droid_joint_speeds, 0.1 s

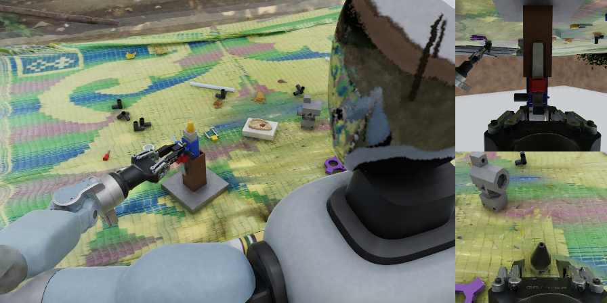R joints -18 17 -31 92 92 -25 20, 588 -445 22, 68 0 -73, -3 -100 -2, 50. L joints -7 -28 65 -82 99 30 -41, 564 127 181, 44 -90 1, 90 44 1, 24. Camera -243 272 883, 71 -24 -66, -32 -95 0

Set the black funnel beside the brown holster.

[0.00, 0.01, -0.01, -0.02, -0.01, 0.00, -0.02, 0.52, 0.00, 0.00, 0.00, 0.00, 0.00, 0.00, 0.00, 0.77]
